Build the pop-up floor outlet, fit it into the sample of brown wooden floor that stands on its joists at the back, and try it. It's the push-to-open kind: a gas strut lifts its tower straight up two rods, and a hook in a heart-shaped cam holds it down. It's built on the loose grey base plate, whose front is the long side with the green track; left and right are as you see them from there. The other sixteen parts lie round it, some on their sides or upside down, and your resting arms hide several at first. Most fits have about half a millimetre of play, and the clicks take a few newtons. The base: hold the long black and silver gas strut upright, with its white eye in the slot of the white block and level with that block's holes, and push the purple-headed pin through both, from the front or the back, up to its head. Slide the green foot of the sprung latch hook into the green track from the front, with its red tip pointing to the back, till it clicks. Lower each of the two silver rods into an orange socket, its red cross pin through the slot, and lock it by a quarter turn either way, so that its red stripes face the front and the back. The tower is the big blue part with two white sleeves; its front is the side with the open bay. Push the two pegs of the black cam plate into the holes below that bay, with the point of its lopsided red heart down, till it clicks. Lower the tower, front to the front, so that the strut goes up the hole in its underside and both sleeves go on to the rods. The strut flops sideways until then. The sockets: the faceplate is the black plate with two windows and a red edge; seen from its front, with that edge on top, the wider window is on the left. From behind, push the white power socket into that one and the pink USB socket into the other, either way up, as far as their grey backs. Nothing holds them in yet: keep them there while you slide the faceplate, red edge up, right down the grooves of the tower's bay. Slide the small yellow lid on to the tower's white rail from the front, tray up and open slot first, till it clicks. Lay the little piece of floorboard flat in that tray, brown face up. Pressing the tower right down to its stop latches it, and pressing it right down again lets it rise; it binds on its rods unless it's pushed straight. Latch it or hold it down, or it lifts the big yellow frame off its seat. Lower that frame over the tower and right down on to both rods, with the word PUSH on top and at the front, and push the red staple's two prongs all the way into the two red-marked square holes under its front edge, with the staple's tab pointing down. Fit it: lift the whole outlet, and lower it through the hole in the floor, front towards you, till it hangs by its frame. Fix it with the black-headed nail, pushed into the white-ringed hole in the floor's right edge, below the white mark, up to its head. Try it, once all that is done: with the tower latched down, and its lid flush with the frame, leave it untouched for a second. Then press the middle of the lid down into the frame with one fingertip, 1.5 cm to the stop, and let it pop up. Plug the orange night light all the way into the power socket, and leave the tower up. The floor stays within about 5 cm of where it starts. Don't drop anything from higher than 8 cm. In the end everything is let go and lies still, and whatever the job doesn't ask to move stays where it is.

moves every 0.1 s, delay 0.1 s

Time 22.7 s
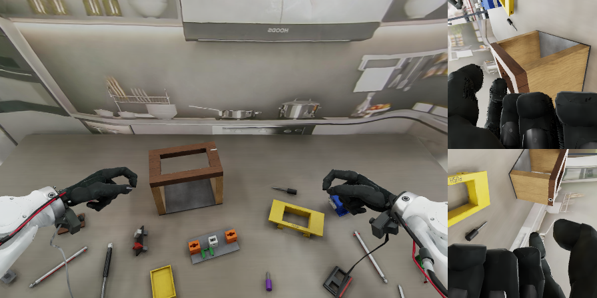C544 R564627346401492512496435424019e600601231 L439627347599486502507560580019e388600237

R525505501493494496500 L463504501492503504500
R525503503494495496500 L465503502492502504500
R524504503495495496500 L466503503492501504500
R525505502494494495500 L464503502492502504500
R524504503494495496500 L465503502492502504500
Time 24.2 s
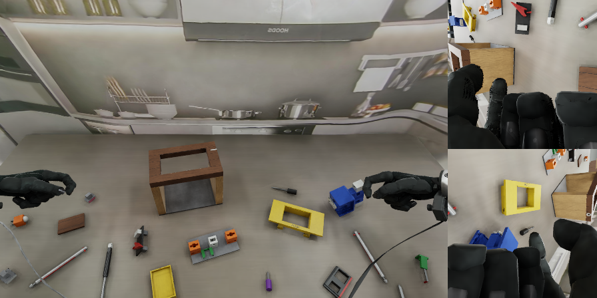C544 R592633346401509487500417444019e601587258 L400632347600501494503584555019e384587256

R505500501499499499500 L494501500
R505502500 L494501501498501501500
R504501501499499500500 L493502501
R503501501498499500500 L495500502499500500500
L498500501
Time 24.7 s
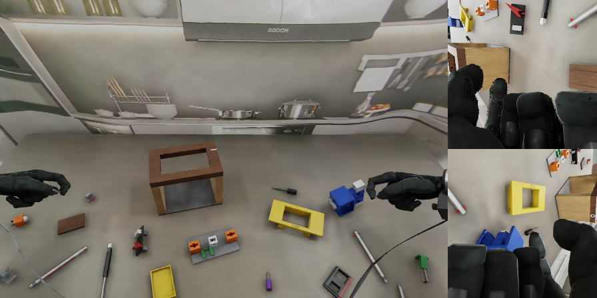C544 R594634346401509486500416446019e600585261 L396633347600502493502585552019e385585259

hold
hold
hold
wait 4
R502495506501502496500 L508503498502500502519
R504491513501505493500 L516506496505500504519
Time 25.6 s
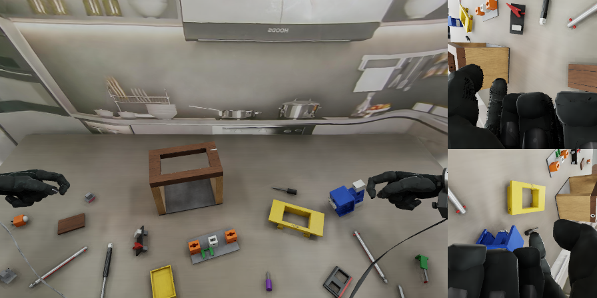C544 R594633348402511487498416446019e600584262 L398633347600503494500585553028e385586257

R506488515501506492500 L519508492505501505509
R505489514501505492500 L519510490505501505500
R506490516502507490500 L525511490507501505500
R507490518502510488500 L530513488509501506500
R504493512501507491500 L525511489506501505500
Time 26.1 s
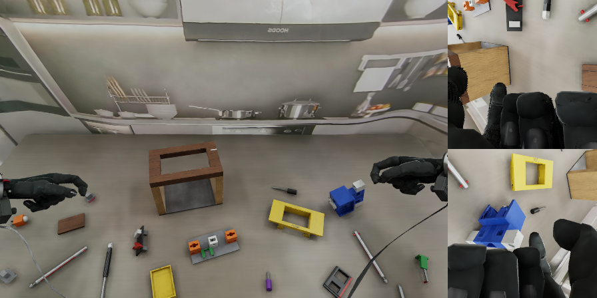C544 R598628357404528502475420446019e603584259 L410637345599514495493576564036e381588246

R502499507501506491500 L525512488506501506500
R504505506501509488500 L528511490509500507500
R503504503501507491500 L525510489506501505500
R501507501501506491500 L525511489506501505500
R504511501501509488500 L529511491509500507500
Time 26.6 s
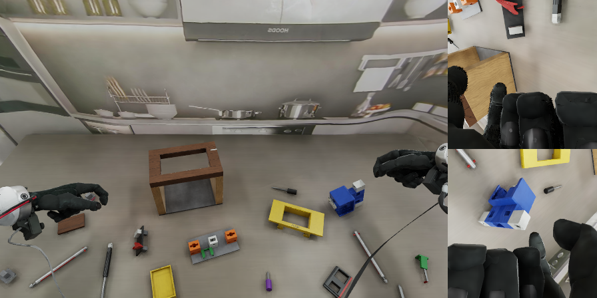C544 R599629360412544515455427449019e605584254 L422642342597525498485566574036e380589237

R501509499501507491500 L526509490506501505500
R500507497501504494500 L519507491504501503500
R502506498501504495500 L514506495504500503500
R502506498501504495500 L515506494503500502500
R502506498501504495500 L515505494503500502500
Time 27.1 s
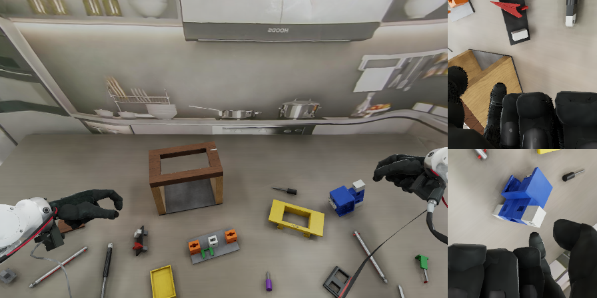C544 R600634360420555524441434453019e606586249 L431646339595532501480557579036e380590232

R502506498500504495500 L515505495504501502500
R502506498500504495500 L516506495504501502500
R501513496501507491500 L524509493506500504500
R501521492501509488500 L532511490508500506500
R497518492501506491500 L529509489506501504500
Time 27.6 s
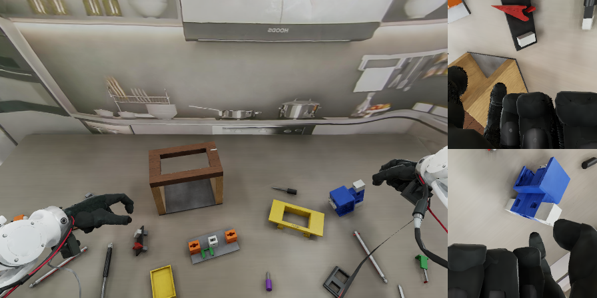C544 R602639358432565534427445460019e606589246 L441650337591540505475546585036e382593230

R496519490501507491500 L529509490507501504500
R498522489501509489500 L531511492509500506500
R496519490500506492500 L529510490506501503500
R495520488500507492500 L529509491506501503500
R498523486501509489500 L531511492509500506500
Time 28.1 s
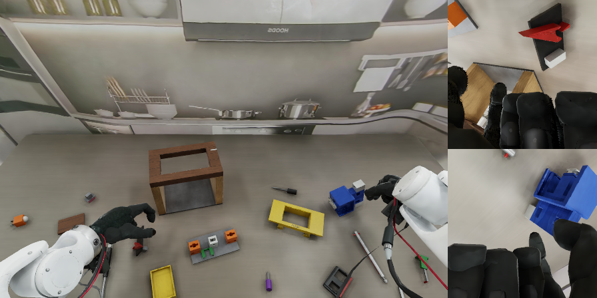C544 R602648354451575544413460471019e603595242 L453655334587548511472531591036e386599228

R494521486500506492500 L530509491506501504500
R494518486500505494500 L524507492504501502500
R497515487501506493500 L519505496506500503500
R495519484501506493500 L522506494506500503500
R495520482501508496500 L522507494505500503500
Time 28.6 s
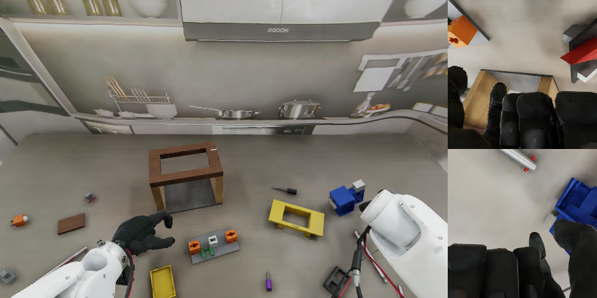C544 R599657347468581550405476479019e593605237 L465659330583553516470518594036e392605227

R497519483500507496500 L520507495505500503500
R497516485500506497500 L516505496504500503500
R498513487500505497500e473515489 L513504496503500502500
R499511489500504497500 L511503498503500501500
R499509491500503498500 L509503498502500501500
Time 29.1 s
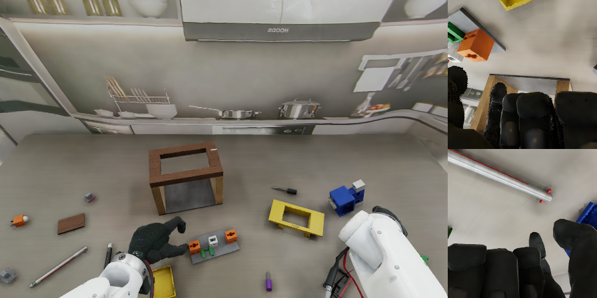C544 R597664341480582553402484488019e576617231 L473662328580556520469510595036e397609227

R501506493500503498500 L507502498502500501500
R500506493500502498500e480508494 L506501499
R501506493500502498500e478508494 L506502499502500501500
R500508492500503499500 L506502499
R501506494 L505502498501500501500
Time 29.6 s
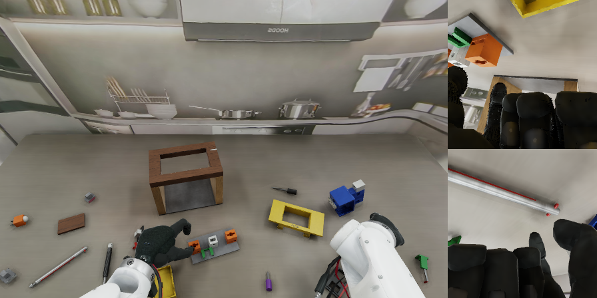C544 R596667338484583554401487490019e569620229 L476663328579557522469506595036e399611227

R501503496 L502500500
R502501498e491502499
R502500499e491502500
R502501499
R503500499
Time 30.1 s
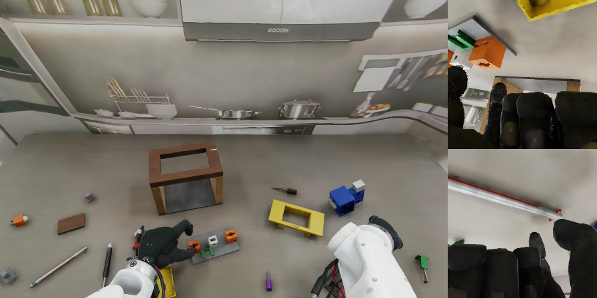C544 R596667337485583554401488491019e566621228 L476663328579558522469506595036e400611227

R502500499
R502500499
hold
hold
hold
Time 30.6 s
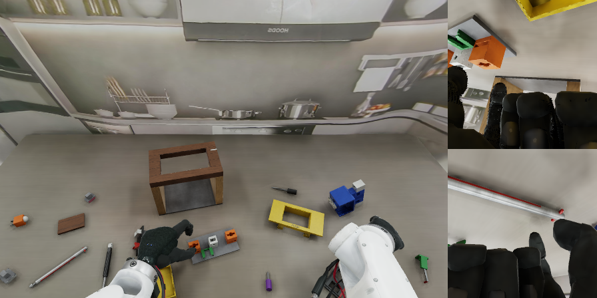C544 R597668337485583554401488491019e566621228 L476663328579558522469506595036e400611227

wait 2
L502506500
L503511501
L504512500
L502507500
L502506500
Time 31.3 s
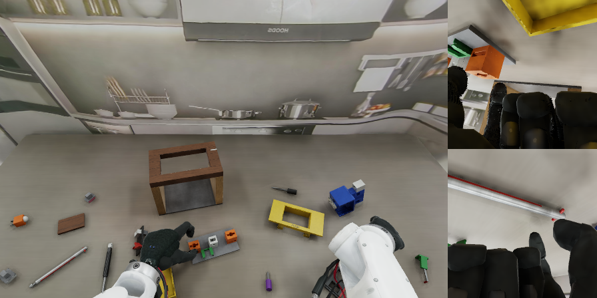C544 R597668337485583554401488491019e566621228 L477666328579558522469506595036e402612227

L502506500
L502507500500501499500
L502507500
L502508500
L502506500
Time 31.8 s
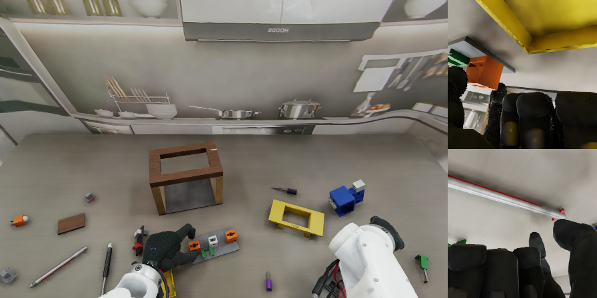C544 R597668337485583554401488491019e566621228 L478670328579557522470505595036e403613227

L501503500
L501500500
hold
hold
L501500499500500500475
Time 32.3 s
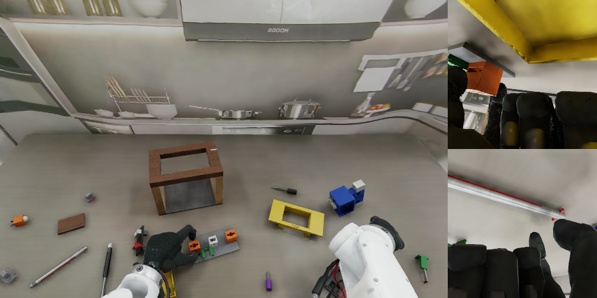C544 R597668337485583554401488491019e566621228 L478670328579557522470506595036e404614228

L501500499500500500475
L500500500500500500492
L500500500500500500492
L500500499500500500492
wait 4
L500500501500501500490
L500500502500503500490
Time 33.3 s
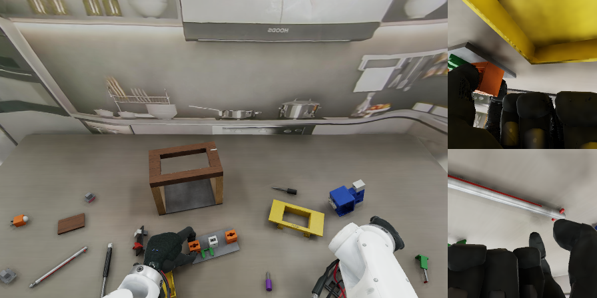C544 R597668337485583554401488491019e566621228 L479670328579557521470506595023e403613228

L499500505500507500490
L499500507500510500490
L498500510500513501490
L499500511500515501490
L499499513501516501490
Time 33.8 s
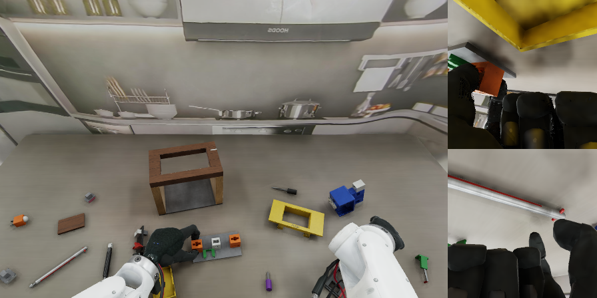C544 R597668337485583554401488491019e566621228 L480670330582557504490506599023e401611234

L500499513501517501490
L498500510500510501490
L497499510500508501490
L501500507500511500490
L500500509501509500490
